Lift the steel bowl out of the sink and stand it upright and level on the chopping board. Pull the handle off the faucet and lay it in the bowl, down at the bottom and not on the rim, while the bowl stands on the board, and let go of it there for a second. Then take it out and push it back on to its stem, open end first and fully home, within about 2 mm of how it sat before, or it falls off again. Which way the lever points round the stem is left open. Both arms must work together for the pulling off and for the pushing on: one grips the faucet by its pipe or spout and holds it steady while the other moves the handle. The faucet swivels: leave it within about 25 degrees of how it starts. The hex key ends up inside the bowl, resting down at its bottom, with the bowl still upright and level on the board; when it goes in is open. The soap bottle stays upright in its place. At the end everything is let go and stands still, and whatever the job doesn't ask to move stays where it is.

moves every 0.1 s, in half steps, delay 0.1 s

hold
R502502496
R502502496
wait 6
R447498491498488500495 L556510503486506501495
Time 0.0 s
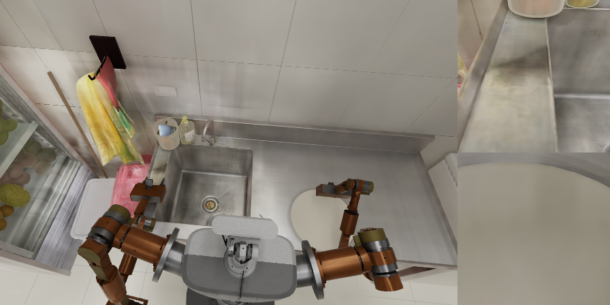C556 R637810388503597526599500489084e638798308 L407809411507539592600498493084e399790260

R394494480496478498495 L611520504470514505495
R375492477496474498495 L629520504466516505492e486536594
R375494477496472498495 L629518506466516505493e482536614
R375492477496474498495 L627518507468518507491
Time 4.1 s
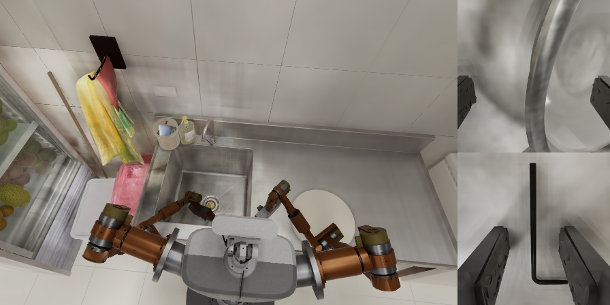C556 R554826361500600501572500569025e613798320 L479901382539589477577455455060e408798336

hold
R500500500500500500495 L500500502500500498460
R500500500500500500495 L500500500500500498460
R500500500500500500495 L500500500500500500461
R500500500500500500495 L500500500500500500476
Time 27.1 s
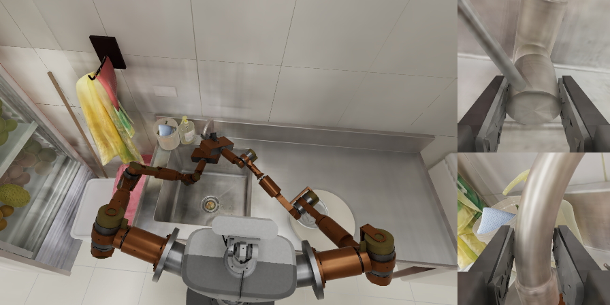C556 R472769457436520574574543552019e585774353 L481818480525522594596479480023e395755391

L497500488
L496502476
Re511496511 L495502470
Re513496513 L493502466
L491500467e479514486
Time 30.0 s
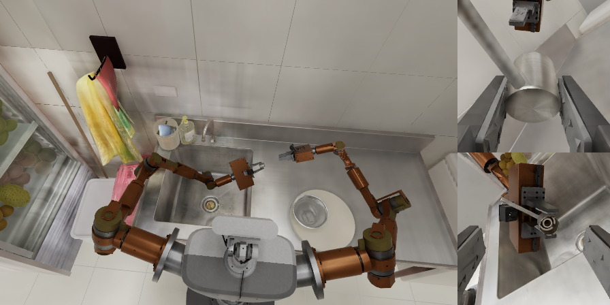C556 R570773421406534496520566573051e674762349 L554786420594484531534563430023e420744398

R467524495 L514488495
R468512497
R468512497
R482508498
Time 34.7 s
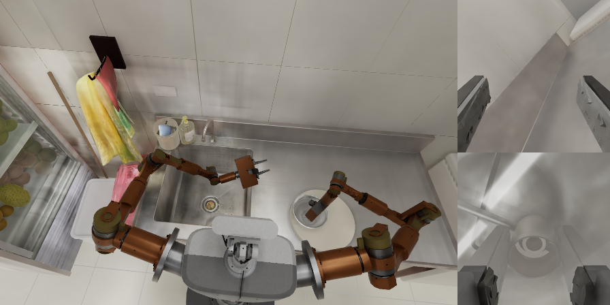C556 R617813362499600501577500563023e695753333 L559783419595485526529567431045e424739400

R500500498500500498520
R500500500500500500512
hold
hold
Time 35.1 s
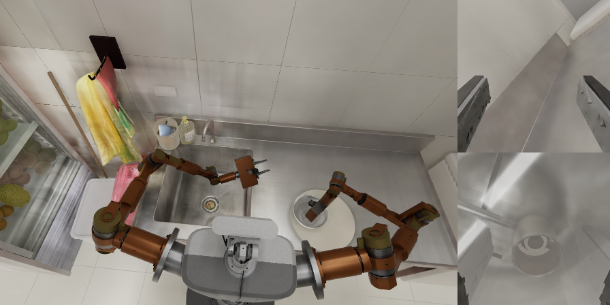C556 R616814362500600500577500564043e694754333 L559783419595485526529567431045e424739400

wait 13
R502500498500500500493
R506500495500500500493
R504500498500500500462
R502500500500500500463
R500500500500500500477
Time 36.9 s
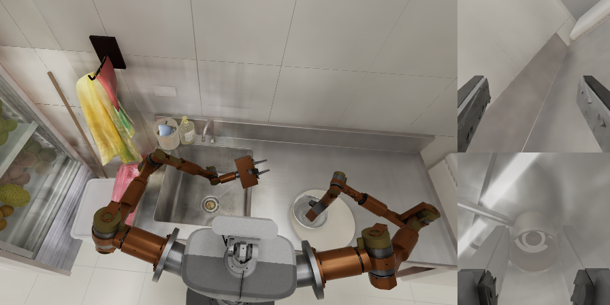C556 R617814362500600500577500563023e695754332 L559783419595485526529567431045e424739400

R500500500500500500477
R500500500500500500477
R500490498
R500480500
R496442504500500502490
R491408509500500504490e486496525
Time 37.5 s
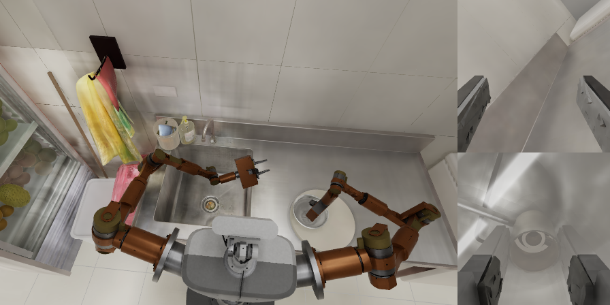C556 R617810362500600500577500563023e694753334 L559783419595485526529567431045e424739400

R469402531500498518490e480502526
R446408547499496530490
R434430566500494542490
R427450581501494550490
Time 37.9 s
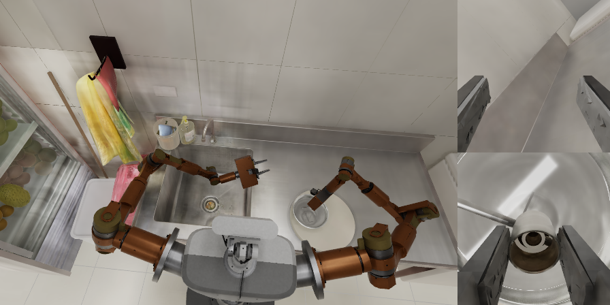C556 R609790370483599500574513565023e691753339 L559783419595485526529567431045e424739400

R432470587501496552490
R433482584501494552490e467552485
R433486584499496552490e451562492
R431486585499496552490
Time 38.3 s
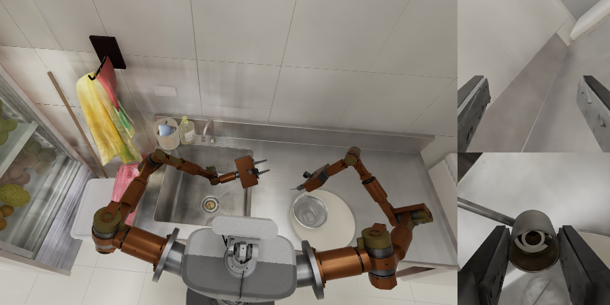C556 R594783388447585499561539569023e686759338 L559783419595485526529567431045e424739400

R431484585499494554490
R433484582499494554490
R431484583499494552490
R429484585499494552490e395544538
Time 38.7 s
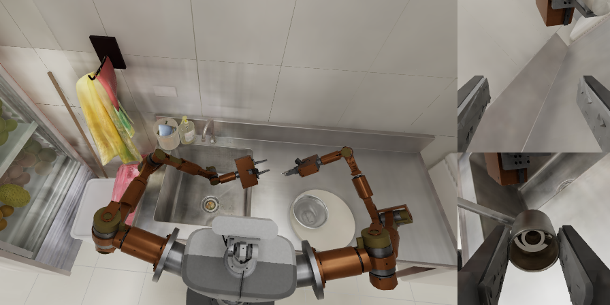C556 R579780407418556495537559572023e673770340 L559783419595485526529567431045e424739400

R425496559499496538490e402538531
R418508529498496522490
R439512512499498510490
R462510499
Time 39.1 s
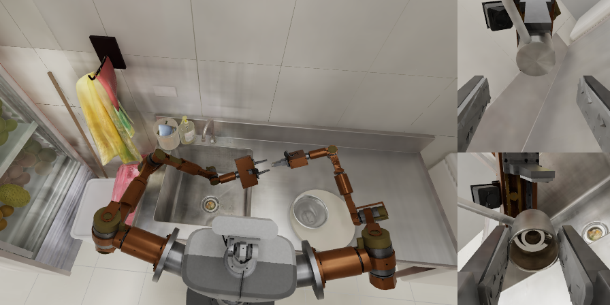C556 R564780418407535492519567572023e656777346 L559783419595485526529567431045e424739400

R470510497
R470512499
R482506498
R496502498
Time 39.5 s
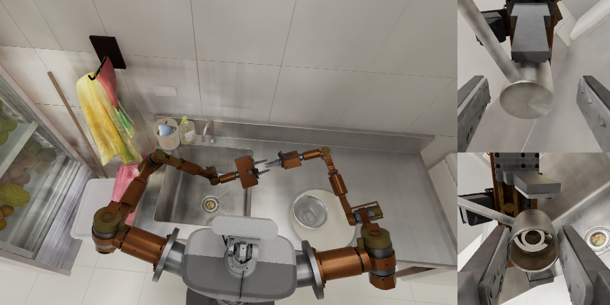C556 R557782417406534493519567572023e652778346 L559783419595485526529567431045e424739400

hold
hold
L498496498500500500491
L496494498500500500491
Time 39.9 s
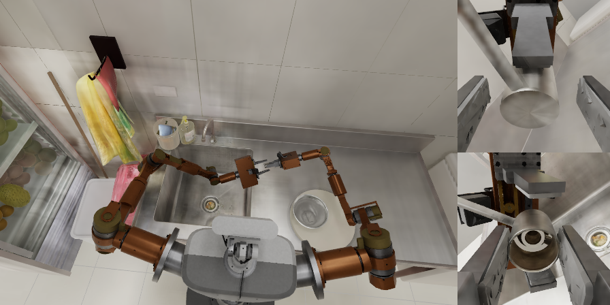C556 R557782417406534492519567572023e651779346 L559783419595485526529567431042e424739400

L498496500500500500461
L500498500500500500463
L500500500500500500477
L500500500500500500478
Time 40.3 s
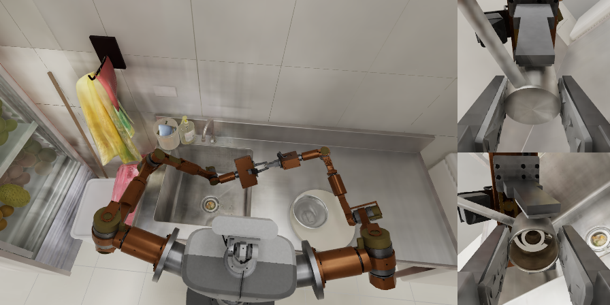C556 R557782417406534492519567572023e651779346 L558783419595485526529566431024e424739400

L500500500500500500478
R500500500500500500519
R500498500500500500519
R500500500500500500511
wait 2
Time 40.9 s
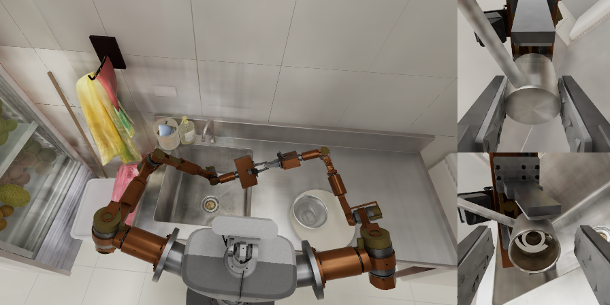C556 R557782417406534492519567572042e651779346 L558783419595485526529567431024e424739400

hold
R520484500 L462516501498496498490
R538470501 L424532503494492497490
R528456497500500500508 L410550522481480490490
R507446493500500500508 L409558540472470484490
R476440500504506500508 L411562542468468483490
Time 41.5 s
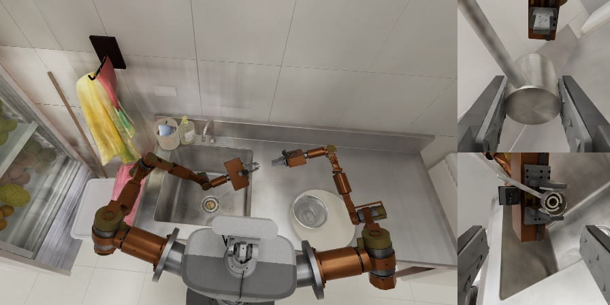C556 R562775417406534493519567572048e655777347 L543789422591483538540558429024e413747397

R452440506506512499507 L412562544466466483490
R416464522512524501500 L412560546466466483490e449570450
R387490536516534503500e430538486 L410556546468466483490e451564448
R379500541516536503500e416542485 L410552546468466483490
